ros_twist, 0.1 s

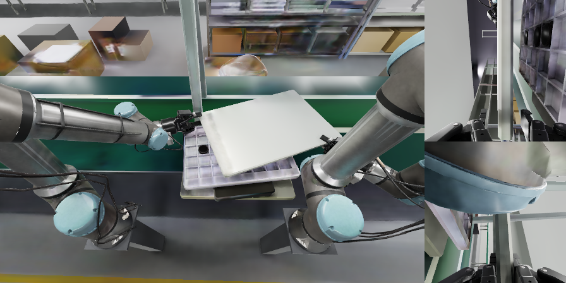R 295 -453 196, 71 70 3, -1 -3 100, 21. L 415 49 194, 34 -94 1, 0 -1 -100, 47. Camera -124 -23 744, 60 2 -80, 2 -100 -1

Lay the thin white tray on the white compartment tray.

right_twist: {linear: {x: 0.000, y: 0.000, z: 0.000}, angular: {x: 0.00, y: 0.00, z: 0.00}}
right_gripper: {position: 0.000}
left_twist: {linear: {x: 0.003, y: -0.011, z: -0.005}, angular: {x: 0.00, y: 0.00, z: 0.00}}
left_gripper: {position: 0.048}
